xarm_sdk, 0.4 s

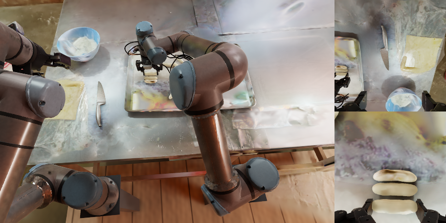R 624 66 22, 1 -1 -100, 7 100 -1, 71. L 373 371 405, 46 2 -89, 1 100 3, 87. Camera -108 19 927, 47 -3 -88, -8 -100 -1
right.set_servo_cartesian([623.7, 65.6, 22.2, -179.6, 0.4, 176.2])
right.set_gripper_position(692)
left.set_servo_cartesian([373.3, 370.6, 405.0, 178.0, 27.1, 178.4])
left.set_gripper_position(849)

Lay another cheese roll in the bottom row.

right.set_servo_cartesian([620.6, 65.0, 14.5, -179.5, 0.2, 176.1])
right.set_gripper_position(315)
